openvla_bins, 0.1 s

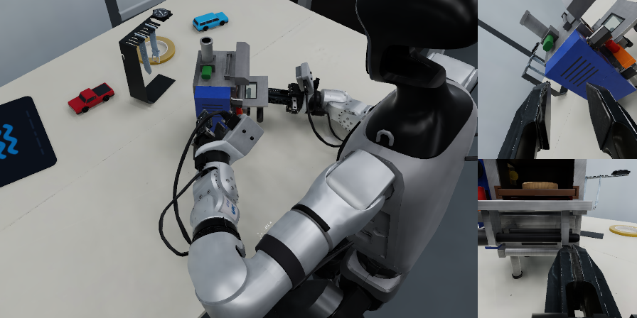R 51 -147 914, -99 -12 -6, 6 -79 61, 0. L -49 -69 730, -9 -70 71, 63 51 58, 32. Camera 711, 0 -61 -79

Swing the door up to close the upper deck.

129 125 125 127 133 124 0 133 128 130 129 120 138 98
